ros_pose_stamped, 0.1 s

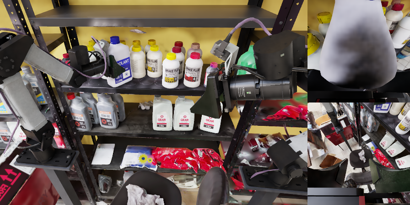R 24 -121 172, 41 84 -37, 88 -46 -8, 63. L 401 216 79, 80 -59 -4, -59 -80 0, 59. Camera -381 -48 460, 80 10 -59, 12 -99 -1
right_pose: {position: {x: 0.0236, y: -0.1211, z: 0.1722}, orientation: {x: -0.717, y: -0.410, z: -0.464, w: 0.319}}
right_gripper: {position: 0.0631}
left_pose: {position: {x: 0.4011, y: 0.2157, z: 0.0794}, orientation: {x: 0.683, y: -0.226, z: 0.660, w: 0.217}}
left_gripper: {position: 0.0590}

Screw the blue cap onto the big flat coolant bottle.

right_pose: {position: {x: 0.0236, y: -0.1211, z: 0.1720}, orientation: {x: -0.718, y: -0.410, z: -0.464, w: 0.319}}
right_gripper: {position: 0.0634}
left_pose: {position: {x: 0.4000, y: 0.2151, z: 0.0767}, orientation: {x: 0.687, y: -0.225, z: 0.653, w: 0.223}}
left_gripper: {position: 0.0184}
